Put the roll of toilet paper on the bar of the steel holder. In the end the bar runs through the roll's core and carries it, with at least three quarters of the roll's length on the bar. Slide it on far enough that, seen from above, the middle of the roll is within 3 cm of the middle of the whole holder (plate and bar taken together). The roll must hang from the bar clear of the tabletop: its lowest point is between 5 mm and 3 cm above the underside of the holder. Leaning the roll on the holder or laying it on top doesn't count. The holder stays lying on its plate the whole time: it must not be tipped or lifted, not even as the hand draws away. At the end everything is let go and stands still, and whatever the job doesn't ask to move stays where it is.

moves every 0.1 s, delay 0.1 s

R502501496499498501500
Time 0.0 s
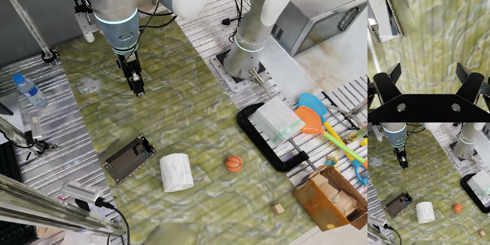C564 R464677371499600499544500410093e556529431

R504501492498496502500
R511504485496492504495
R516506479494487506495
R523512477492482507490
R525515477490480509495
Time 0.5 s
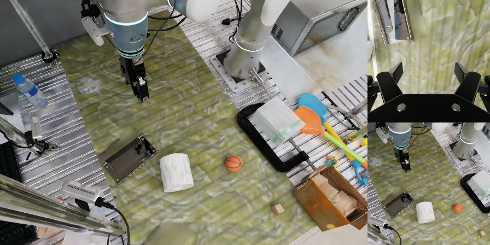C564 R467678362490599487561496421088e559528433

R525518481490480509490
R526520484490479509495
R524521485490479509491
R524523486491479508495
R522523483490480508491
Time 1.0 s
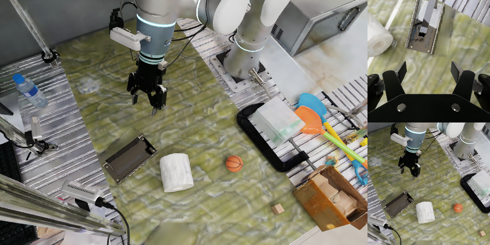C564 R475685351481590461588498452073e555529434

R520520479489480508495
R520518474489480508490
R517515470487481507495
R518516469486481506492
R516516469485482505500
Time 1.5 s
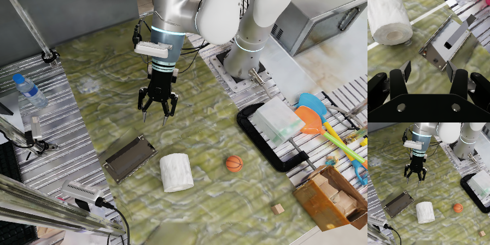C564 R481693343483579441599512488063e536536438

R519518468485483504500
R521519468486483503500
R521518471489486500500
R516517477491490500500
R510513483495495500500e471540510
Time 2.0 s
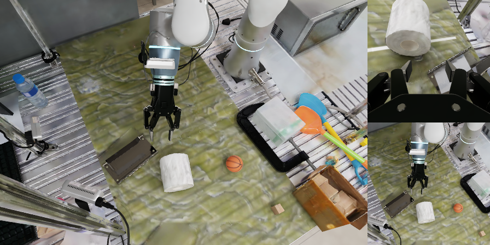C564 R488702329497564423594527518060e502564459

R509511487498500498500
R511506491
R509502495
R503500498
hold
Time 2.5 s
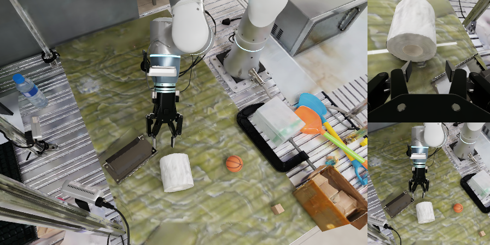C564 R490705326498562422595526518060e494574460

hold
R502502496
R502503492
R503506484
R503508479
R504509479
R503508481
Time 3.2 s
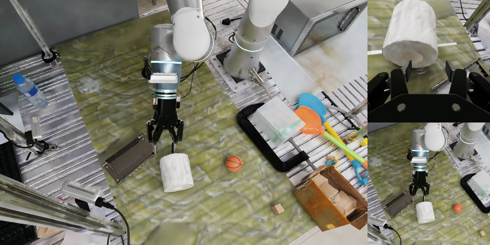C564 R491707319498562422595526518060e491578454

R502507485
R502506487
R501505490
R501504492
R499503496500500500460
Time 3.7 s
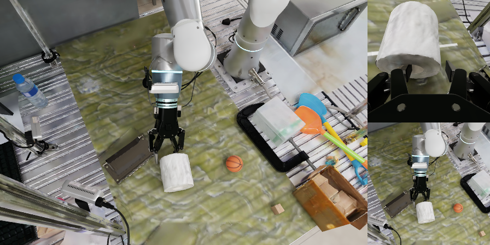C564 R492710314498562422595526518060e487582448

R500502498500500500460
R499501500500500500460
R499501500500500500460
R499500500500500500464
R499500500500500500464
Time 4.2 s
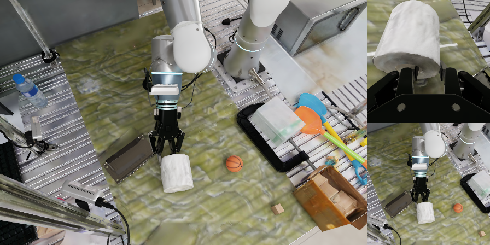C564 R492710313498562422595526518036e487582448

R499500500500500500464
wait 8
R500494501
R500488501
R500478509500503498490
R500470516501507496490
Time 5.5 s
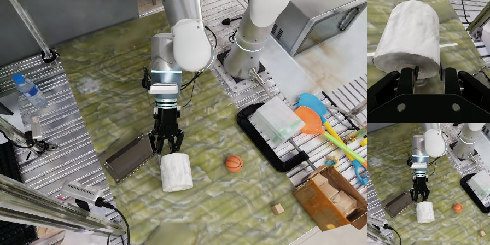C564 R492707315498562422596523516035e490577450

R500468528501513493490
R501470535500516490490
R502478540499518488490
R501484541499519488490
R504490539497520487490
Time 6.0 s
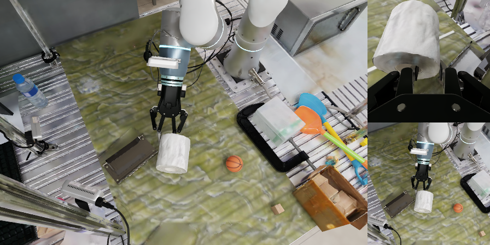C564 R492696333487565425599502485035e499570464

R504492537496520487490
R509497534494521485490e491552553
R507499533493521486490
R514505529490519485490
R511508528489519485490
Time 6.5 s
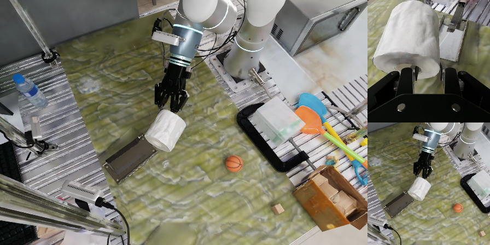C564 R489696353471564428584481449035e499591486

R505515523489518486490
R499520518489517488490
R497523507491513490490e509584520
R498524497493509492490
R496517492496505495490
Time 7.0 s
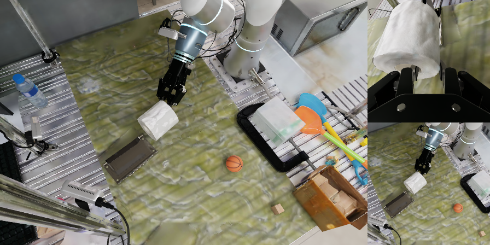C564 R485704361462558428564460434035e500627500

R498513492498502497490
R498506494
R501503497
R502500498
hold
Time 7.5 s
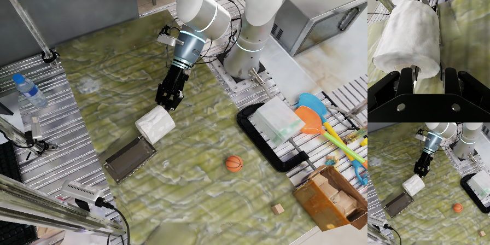C564 R485708359462558428561458433035e500637499

hold
R497499496
R494499492
R491499489499499501490
R489499487
R487500489
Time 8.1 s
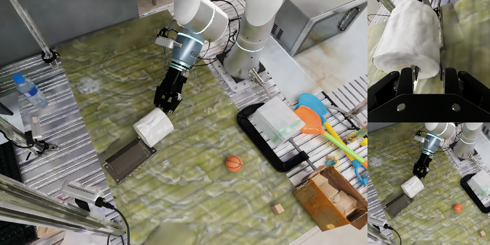C564 R482708356462557427562457434035e498636497

R487500488
R486499488
R485499488
R483499486
R482499484
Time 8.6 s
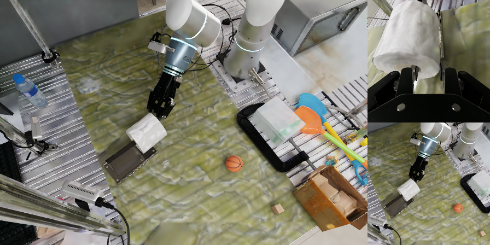C564 R475708350462557427562457434035e494634492

R481499483
R479499483
R480501484
R481503485e490486484
R484505488e491486485
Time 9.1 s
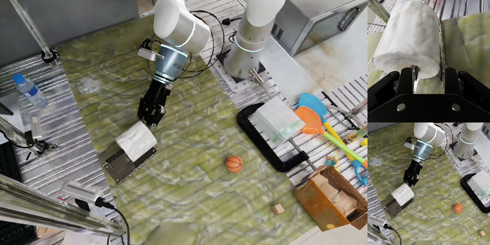C564 R467708341462557427562456434035e489630485

R486505490
R489503493
R492502494
R496501497
R499501499
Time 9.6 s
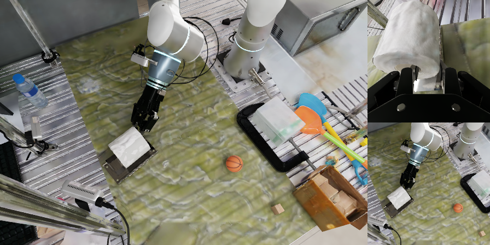C564 R462710338462557427562458434035e486627481

hold
hold
hold
R500500499500500500514
R500500499500500500511
R504499503500500500511
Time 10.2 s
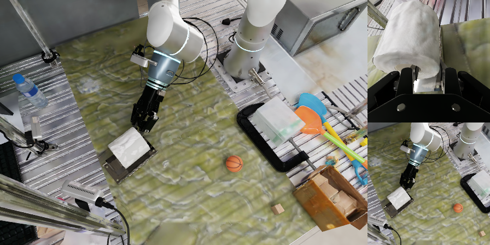C564 R462710338462557427562458434041e487627481

R508499507500500500506
R514496512
R518494516
R520482517
R520471516
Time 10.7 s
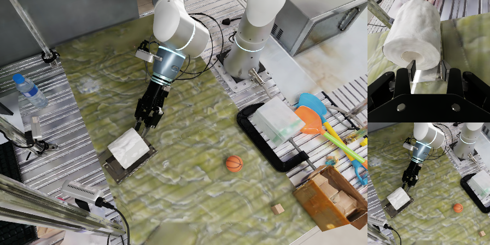C564 R469708344462558428562457434046e489624485

R514461512499500501540e508458509
R508457509499500502540e509447506
R506467506501498503540
R501476505501499502531
R497487503500500502518
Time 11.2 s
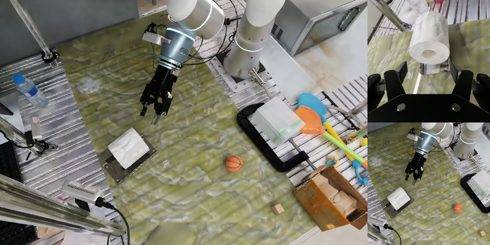C564 R475693347463558427562456434081e492611488

R495493502500500502506e502498502
hold
hold
hold
hold
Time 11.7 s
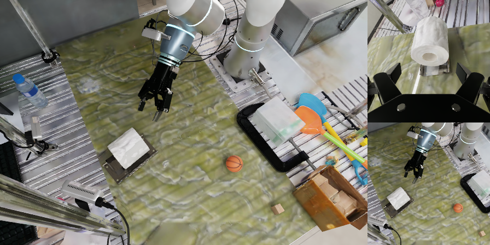C564 R474691348462557427562458434093e493607489

hold
hold
hold
hold
hold
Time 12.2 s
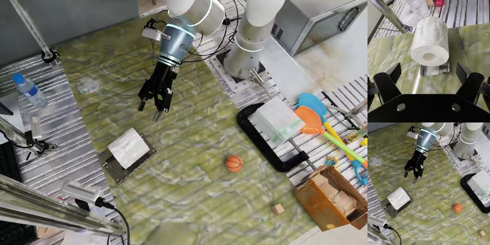C564 R474691348462557427562458434093e493608489

hold
hold
hold
hold
hold
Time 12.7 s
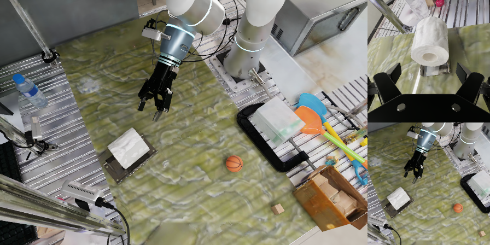C564 R474691348462557427562458434093e493608489

done
